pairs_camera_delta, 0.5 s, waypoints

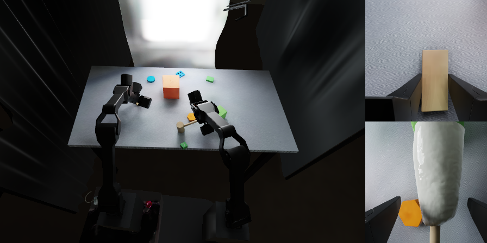R 106 -18 1039, 16 9 98, 36 92 -15, 76. L -253 -124 1154, 18 5 98, 93 32 -18, 26. Camera 929, 3 -54 -84

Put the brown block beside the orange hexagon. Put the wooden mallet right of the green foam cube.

R: position x=-1 y=+3 z=+5 rotation rx=-0.1 ry=-0.2 rz=-0.5 grip=-47 | L: position x=+0 y=+0 z=+0 rotation rx=-0.3 ry=+0.6 rz=+0.1 grip=-4
